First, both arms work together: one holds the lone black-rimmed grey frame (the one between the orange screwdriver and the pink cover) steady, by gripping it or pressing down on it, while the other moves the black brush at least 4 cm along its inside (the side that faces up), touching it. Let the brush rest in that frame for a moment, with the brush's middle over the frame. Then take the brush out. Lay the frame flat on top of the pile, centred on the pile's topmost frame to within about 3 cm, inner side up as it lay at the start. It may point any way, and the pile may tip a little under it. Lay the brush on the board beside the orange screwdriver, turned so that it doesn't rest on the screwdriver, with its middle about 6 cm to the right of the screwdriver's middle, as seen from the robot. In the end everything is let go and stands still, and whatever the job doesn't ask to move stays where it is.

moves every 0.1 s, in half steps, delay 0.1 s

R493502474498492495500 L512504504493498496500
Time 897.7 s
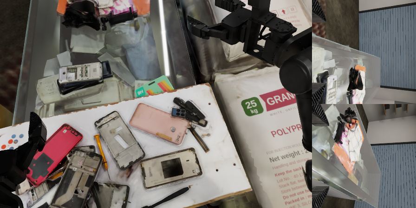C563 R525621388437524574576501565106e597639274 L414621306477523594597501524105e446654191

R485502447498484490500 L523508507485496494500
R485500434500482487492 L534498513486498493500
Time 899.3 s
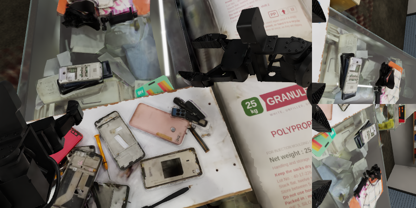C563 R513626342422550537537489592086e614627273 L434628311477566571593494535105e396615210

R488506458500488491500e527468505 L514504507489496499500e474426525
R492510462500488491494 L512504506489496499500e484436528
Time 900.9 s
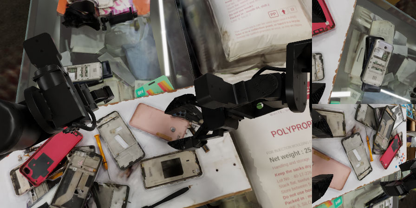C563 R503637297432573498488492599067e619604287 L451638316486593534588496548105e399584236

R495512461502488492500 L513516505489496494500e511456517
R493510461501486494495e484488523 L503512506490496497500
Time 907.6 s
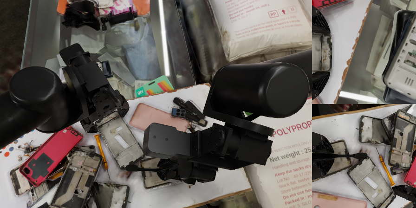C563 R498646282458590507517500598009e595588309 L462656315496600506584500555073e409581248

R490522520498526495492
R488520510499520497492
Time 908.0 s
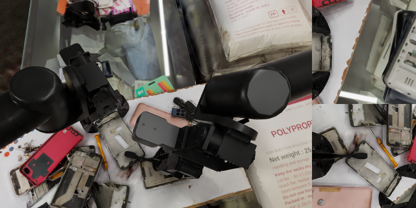C563 R496648284461591513530500595009e592590310 L462656315496600506584500555073e409581248

R470510514500526500492
R466510514498528499492
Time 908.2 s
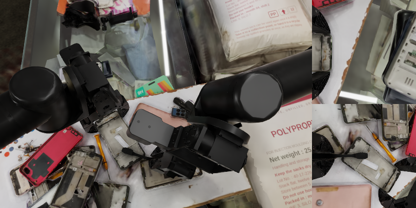C563 R493649286462591517539499592009e589591311 L462656315496600506584500555073e409581248

R463510515497530501492e460494513
R476506508497518501492e477480510
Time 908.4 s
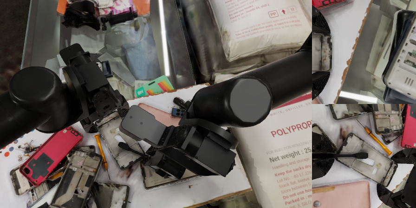C563 R489650288464591520550501587009e586591312 L462656315496600506584500555073e409581248

R481504510501512498492
R477504515500518500492
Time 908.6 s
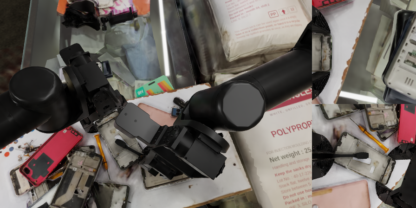C563 R487650289466591522553500585009e583590313 L462656315496600506584500555073e409581248

R477504510499518502492
R484504505500512500492e480476508
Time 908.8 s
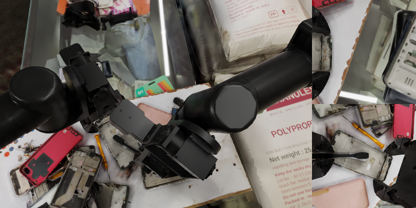C563 R484651290467591524560500580009e580589314 L462656315496600506584500555073e409581248

R487506504500508500492e480464508
R488504510502508501492
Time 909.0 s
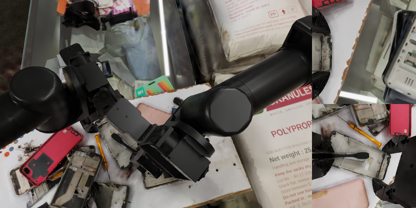C563 R484651290468591525561500579009e579588315 L462656315496600506584500555073e409581248

R486504509500510500492
R485504508500510500492
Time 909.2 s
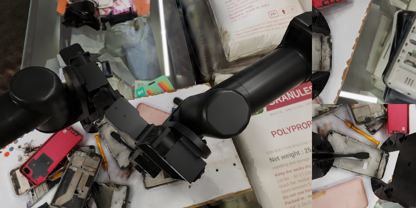C563 R482651292469591527565500576009e577587315 L462656315496600506584500555073e409581248

R487504504500508500492e482470504
R495504502e489460503
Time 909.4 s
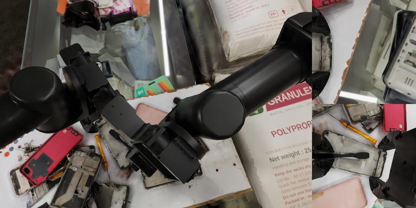C563 R481652291469591527567500575009e575585316 L462656315496600506584500555073e409581248

R500502504
R499502502500500500519
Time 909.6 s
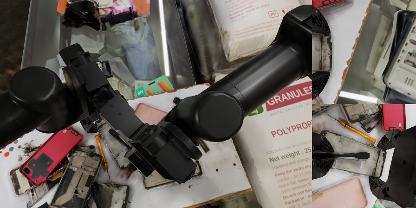C563 R481652292470591528567499574010e575582316 L462656315496600506584500555073e409581248

R498500499499500502519
R498500499499500502516
